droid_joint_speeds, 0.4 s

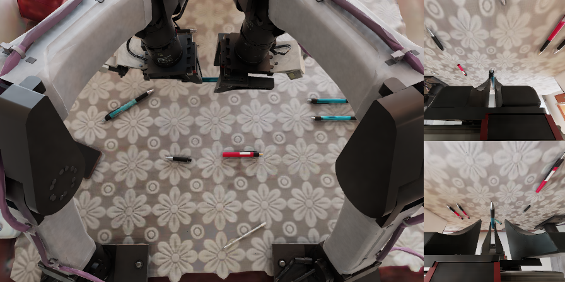R joints 22 117 101 -71 -7 112, 369 -24 110, 0 14 -99, -100 0 0, 59. L joints -22 118 101 -71 6 -112, 369 30 100, -2 -11 -99, 100 1 -2, 9. Camera 85 -1 609, 28 -1 -96, -1 -100 0

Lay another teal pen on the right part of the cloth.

[0.01, 0.00, 0.00, -0.01, 0.00, 0.01, 0.31, 0.00, 0.01, 0.00, 0.00, -0.02, -0.02, 1.00]
